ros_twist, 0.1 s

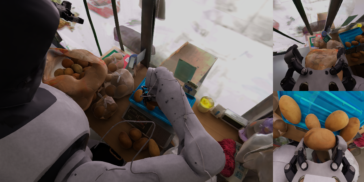R 434 -157 200, 9 4 -100, 44 -90 1, 88. L 460 350 489, 79 -21 -57, -26 -97 1, 120. Camera 60 -326 958, 42 33 -85, 61 -79 0

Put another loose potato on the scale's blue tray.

right_twist: {linear: {x: 0.076, y: 0.024, z: -0.001}, angular: {x: -0.08, y: -0.01, z: 0.03}}
right_gripper: {position: 0.048}
left_twist: {linear: {x: 0.000, y: 0.000, z: 0.000}, angular: {x: 0.00, y: 0.00, z: 0.00}}
left_gripper: {position: 0.120}
